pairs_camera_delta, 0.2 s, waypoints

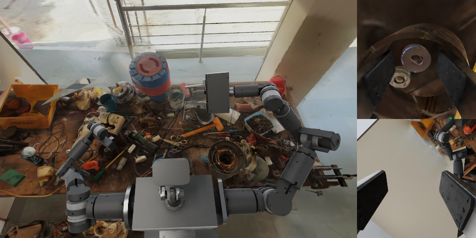R 43 -100 770, -98 3 21, 10 95 29, 55. L -471 200 1302, 3 54 84, 80 49 -34, 46. Camera 1226, -3 -53 -85

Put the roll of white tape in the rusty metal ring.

R: position x=+0 y=+0 z=+0 rotation rx=+0.0 ry=+0.4 rz=-0.5 grip=+1 | L: position x=-1 y=-1 z=+0 rotation rx=+0.1 ry=+0.3 rz=+0.0 grip=-5
